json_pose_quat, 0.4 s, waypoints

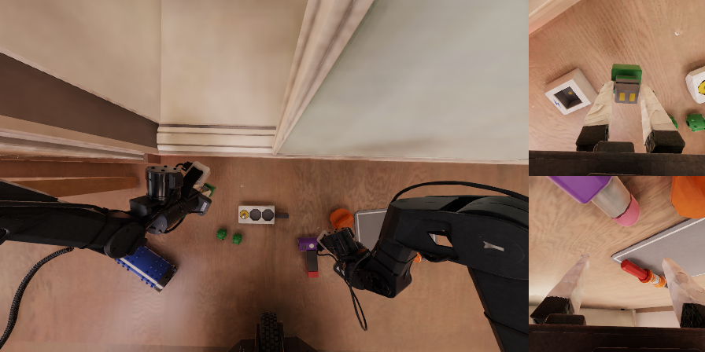R 78 -274 80, -21 -37 -90, 80 -59 5, 75. L 298 197 119, 18 -11 -98, -51 -86 0, 25. Camera 357 7 605, -3 0 -100, -1 -100 0
{"right": {"position": [0.078, -0.274, 0.080], "rotation": [0.122, 0.874, 0.434, -0.183], "gripper": 0.075}, "left": {"position": [0.298, 0.197, 0.119], "rotation": [0.029, 0.959, -0.264, 0.100], "gripper": 0.025}}

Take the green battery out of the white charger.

{"right": {"position": [0.080, -0.209, 0.084], "rotation": [0.133, 0.754, 0.624, -0.154]}, "left": {"position": [0.285, 0.070, 0.106], "rotation": [0.053, 0.875, -0.473, 0.094], "gripper": 0.000}}
